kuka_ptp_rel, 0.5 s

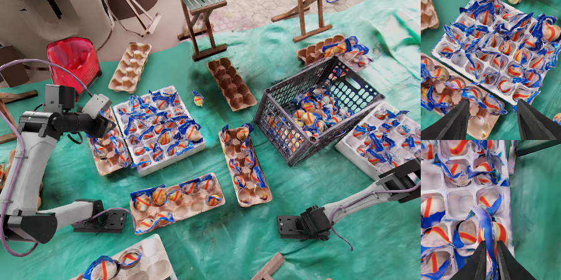R joints -66 131 130 -66 -5 -11, 232 -883 173, 24 -32 -91, -81 -59 -1, 10. L joints -2 69 79 -66 16 23, 284 341 292, 52 -30 -80, -50 -87 0, 46. Camera -132 -14 966, 47 -1 -88, 3 -100 2

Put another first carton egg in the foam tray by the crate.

R: PTP_REL {A1 -0.18, A2 -1.16, A3 -5.62, A4 4.55, A5 0.02, A6 -0.14}
R: GRIP(4.9)
L: GRIP(47.1)
